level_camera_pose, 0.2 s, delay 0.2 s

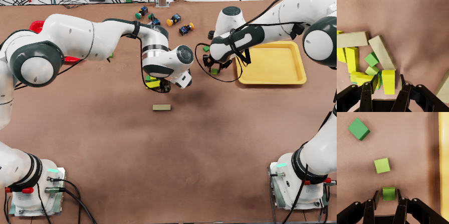R 221 997 680, -1 100 -6, 99 0 -13, 44. L -55 983 596, -29 93 22, 15 27 -95, 53. Camera 1016, -1 91 41, 100 1 0
R555749420499600494599500487044 L486746399471593522515527405053

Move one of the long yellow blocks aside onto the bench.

R556748419499600494599500487044 L485745399471593523515528405010
